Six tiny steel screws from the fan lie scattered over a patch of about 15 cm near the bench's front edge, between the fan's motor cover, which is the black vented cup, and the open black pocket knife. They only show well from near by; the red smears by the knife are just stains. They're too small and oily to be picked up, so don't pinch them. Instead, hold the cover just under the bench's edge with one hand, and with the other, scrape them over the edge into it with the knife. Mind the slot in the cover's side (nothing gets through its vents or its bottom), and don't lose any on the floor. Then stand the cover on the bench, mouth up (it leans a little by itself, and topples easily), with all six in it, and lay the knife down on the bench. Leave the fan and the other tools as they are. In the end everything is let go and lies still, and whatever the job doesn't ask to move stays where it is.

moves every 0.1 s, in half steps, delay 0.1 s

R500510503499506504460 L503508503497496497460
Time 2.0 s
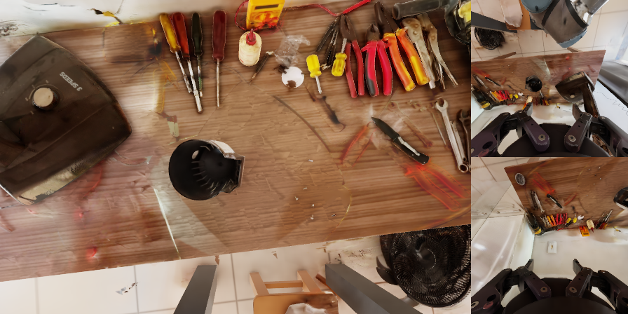C584 R603577253499552585400500499087 L455579220500587549400500499087

R499518504496510507460 L506514505497492494460
R499546513490526520460 L510530512493484490460
R498570520486540530490 L515542516489478485490
R497594527481554542466 L521558522486468479472
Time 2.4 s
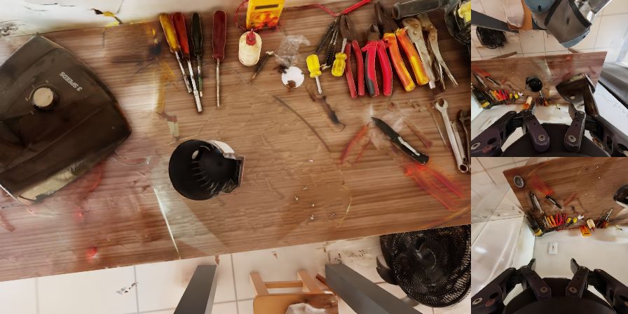C584 R603580254502555584400495506065 L456581221500588547400503495060

R496612531477564549481 L525570526482462475487
R494622533475570553495 L528582531479456470500
R493628534475572556500 L531592534476452467500
R493630534474574558500 L534596537474448466500
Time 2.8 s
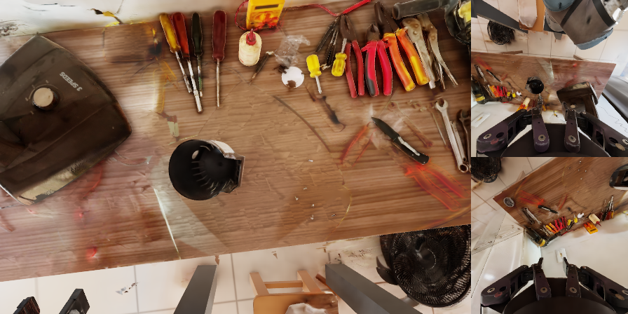C584 R603596258512565575411474537045 L459591225504592539404514476047

R491632533474574558500 L536600538474446466500
R491632533474576558500 L536602538476446464500
R493632534473576556500 L536602538476446464500
R493630534473576556500 L536602538474446463500
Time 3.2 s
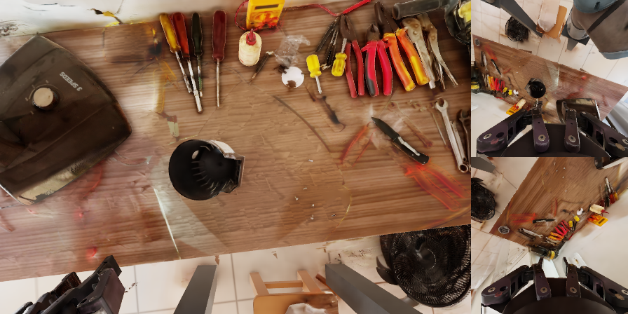C584 R602612262516577562435461565045 L464603229510595531415524454047

R493630534473576556500 L536602538474446463500
R492630536471576558500 L536602538473444464500
R490630534473576559500 L537600539473444464500
R490630534473576559500 L537600539473444464500
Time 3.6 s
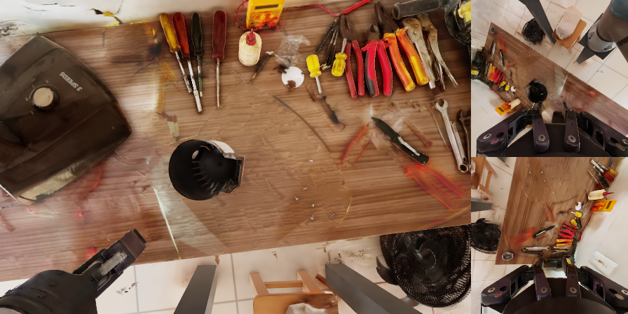C584 R601625266514586550464458583045 L468613234517595524429529435047

R490630534473576559500 L538600538473446464500
R490630534473576559500 L537600537474446463500
R492630536473576559500 L537600537474446463500
R492630536473576559500 L536600538476446464500
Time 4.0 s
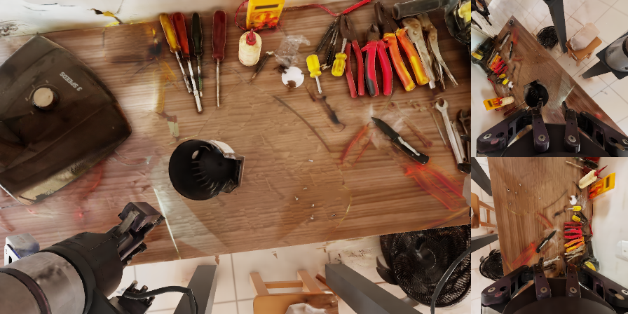C584 R600643271504594535507465593045 L473627239528594518453530417047

R490630537473576559500 L534598537474446466500
R490626537474574558500 L531590534477452468500
R490624537473574556500 L530582530478456471500
R491612533475566551500 L525568526482462475500
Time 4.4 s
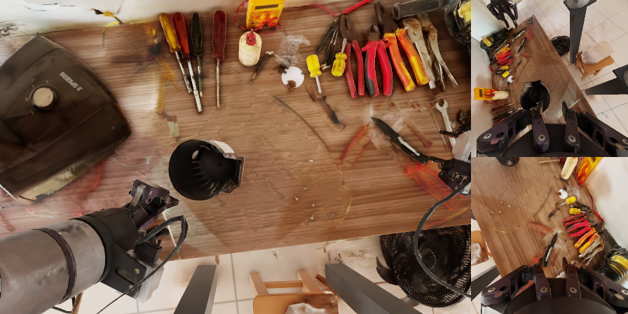C584 R599657274492596526539479590045 L477637243536592516473527407047

R491600530479560546500 L521558522485468478500
R494576524483546536500 L516546518488474484500
R497558519488534527500 L512536514491480486500
R498538511492522517500 L509524508494486492500
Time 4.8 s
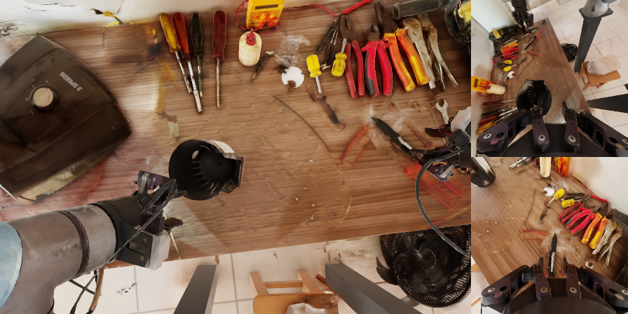C584 R598668278480596521561496579045 L479643245541590516487523403047

R499522507495514512500 L506516505497492494500
R499512504497508506500 L503508503497496497500
R499506501 L501504501
hold
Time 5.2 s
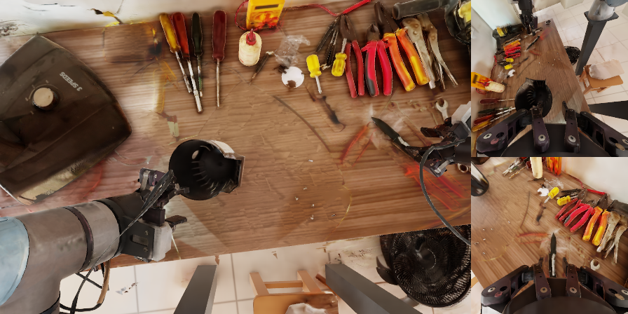C584 R598671278477595520566500575045 L480645246543589516491521403047

hold
hold
hold
hold
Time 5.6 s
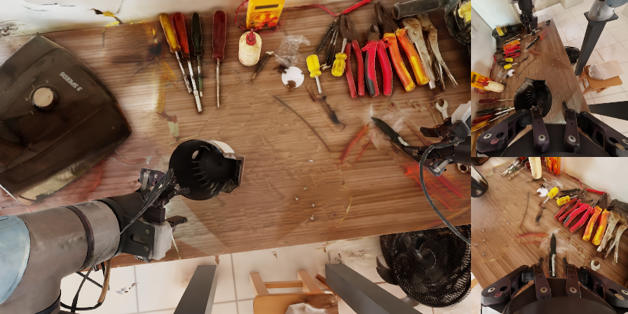C584 R597671279477595520566500575045 L480645246543589515491521403047

hold
R500506500 L501506501
R500510500 L506512503
R500524500 L512530505
R500538500 L519546506
R499550501 L526562507
R499558501 L530570511
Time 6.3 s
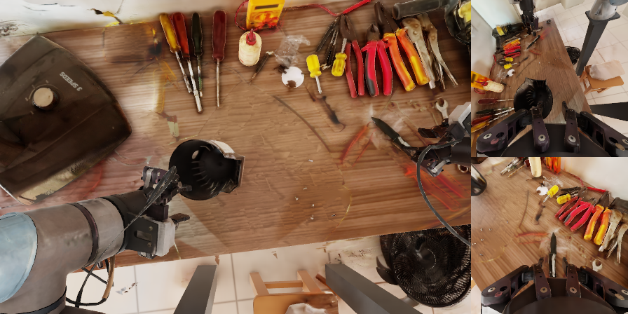C584 R597675279477595520566500575045 L482650247543589515491521403047

R499556501 L529568510
R499552501 L527564509
R499542501 L521552506
R499532501 L517540505
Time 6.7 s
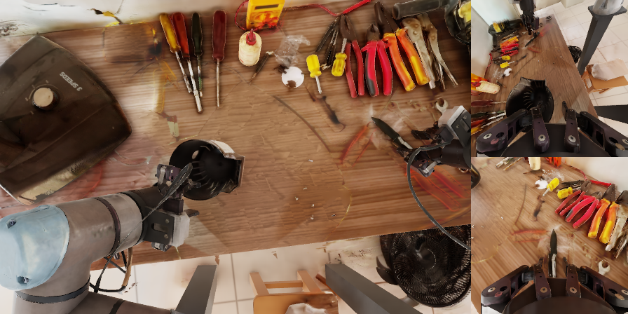C584 R597681279477595520566500575045 L485657249543589515491521403047

R500520500 L511528502
R500512500 L507518498
R500506500 L504510498
L503506497
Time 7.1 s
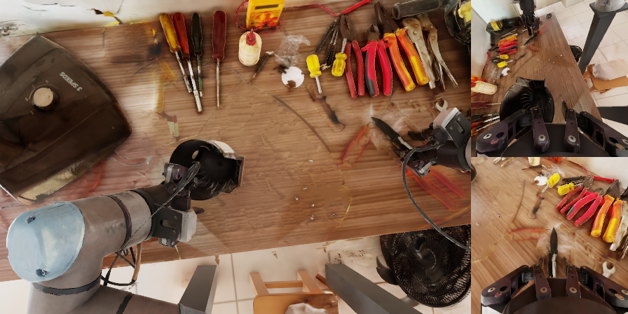C584 R597683279477595520566500575045 L486659249543589515491521403047

L503504497
L500504497
L500504497
hold
hold
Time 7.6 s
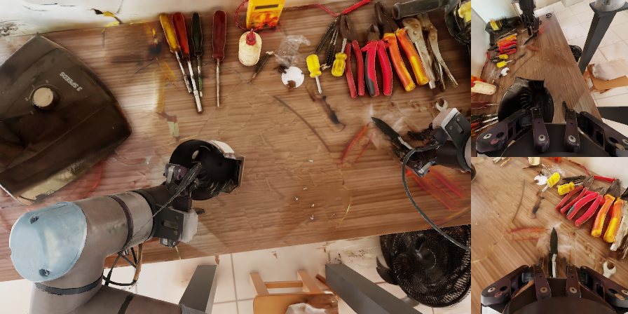C584 R597683279477595520566500575045 L486660249543589515491521403047

hold
hold
hold
R500500500500500500460 L500498500500500500460
R500500500500500500460 L500498500500500500460
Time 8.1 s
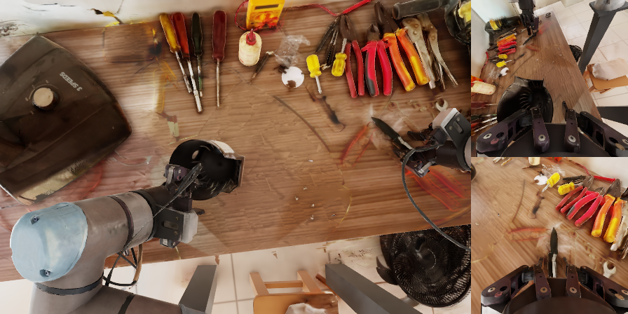C584 R597683279477595520566500575045 L486660248543589515491521403047

R500500500500500500460 L500498500500500500460
hold
R500500500500500500463 L501498501500500500466
R500500500500500500476 L501498501500500500481
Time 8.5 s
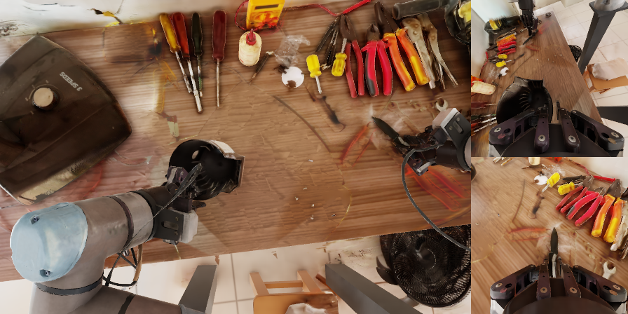C584 R597683279477595520566500575023 L486660248543589515491521403006

R500500500500500500476 L500500503500500500493
R500500500500500500476 L500500503501500499493
L500500500500500500494
hold
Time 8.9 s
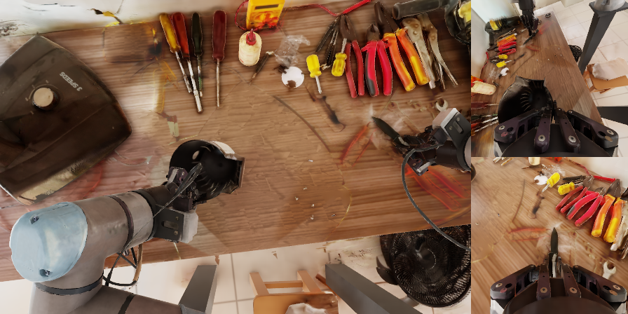C584 R597683279477595520566500575023 L486660249543589515491521403006

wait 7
R497496500 L503494497
R496490502500496500490 L507486495
R494486500 L525462482499496501494
R493482502500494500490 L540442471497496503494
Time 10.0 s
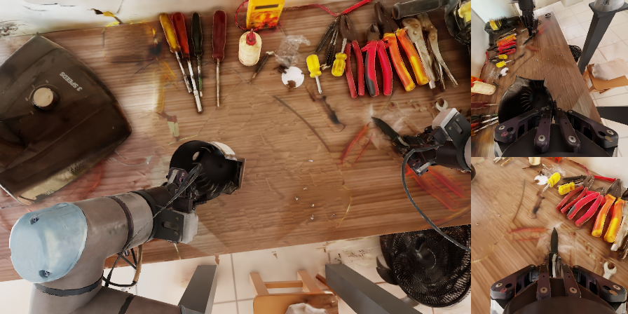C584 R597683279477595520565500576023 L486659248543589515491520403005

R485476505500486500490 L576438444495492506495
R476474505500478500490 L604442422492490509495
R468470508500470500490 L632456401491488510495
R462466509501464499490 L648470383489486512495
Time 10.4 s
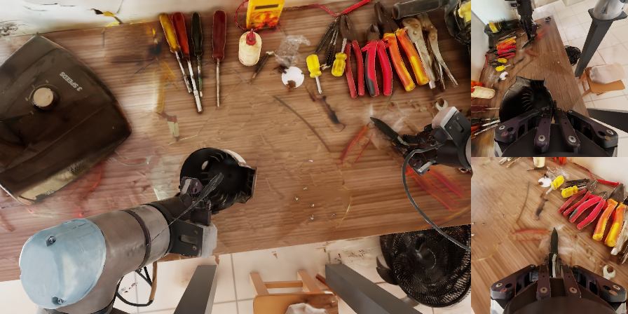C584 R595681279476595518561500580023 L496652241540591514494517402005

R456472509501460499490 L659480374488486513495
R454476509501458499490 L663486370488484513495
R451484509500454500490 L667488368488484513495
R448490509500452500490 L668490367488484513495
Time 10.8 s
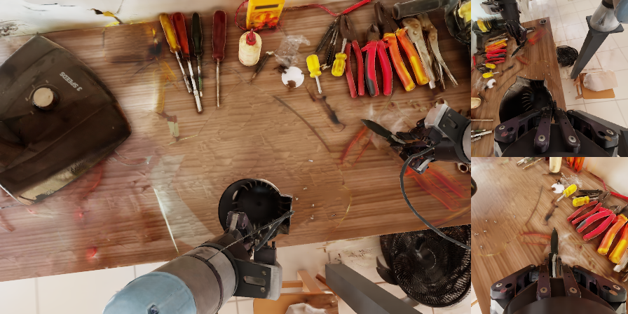C584 R589677280473595513544500590023 L518649224533594510500511401005

R448496509500452500490 L668490367488484513495
R445500509500452500490 L670490365488484513495
R447502511500452500490 L671490367486484512495
R447504511500450500490 L673494365486484512495
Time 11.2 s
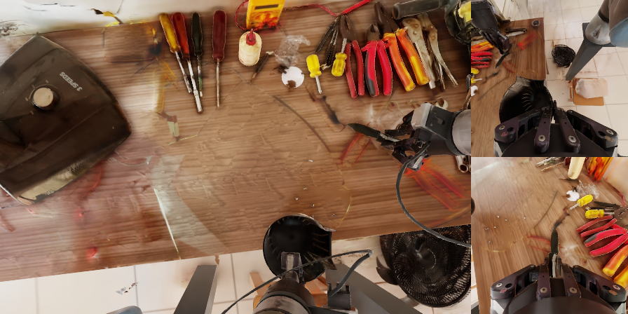C584 R584677281472596508528500596023 L535649210527596507505506400005

R447504511500450500490 L666528376486486512495
R447504508500450500490 L659560386488488510495
R447504508500450500490 L632608415492490509495
R447504508500450500490 L607646443495494506495
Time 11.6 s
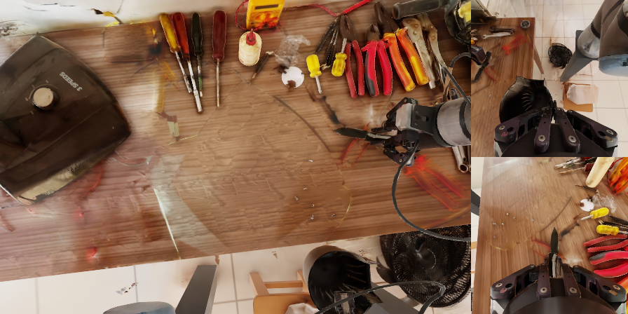C584 R577678282471596501505500600023 L556655195521598503511501401005

R445504509500450500490 L581676468
R447506511500450500490 L560696485
R448506509500452500490 L544692494
R448506509501452499490 L530684497
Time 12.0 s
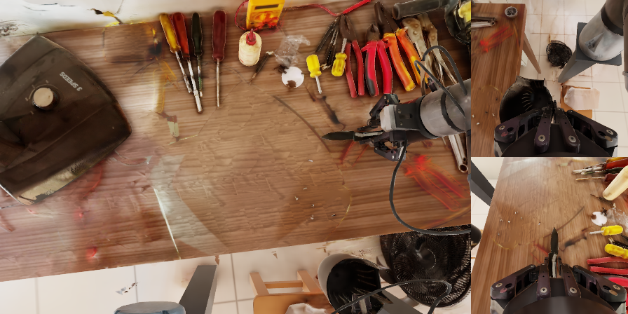C584 R571678283471596495484500599023 L565677192520598502512500401005

R451506509501454499490 L517666499
R451504509501454499490 L508652500
R456504509500458500490 L502624515
R461504507500462500490 L497600533
